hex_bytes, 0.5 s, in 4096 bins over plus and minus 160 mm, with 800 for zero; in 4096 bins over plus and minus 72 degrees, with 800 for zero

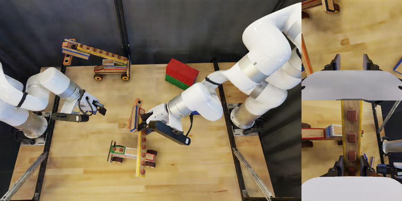R -43 775 247, -70 69 -21, -72 -67 20, 31. L -260 846 358, 38 92 -8, -89 39 23, 49. Camera 988, -2 90 44, 100 2 0

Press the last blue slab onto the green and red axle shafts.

8018057FF800800800C876F5E4E9145FD8659D6701
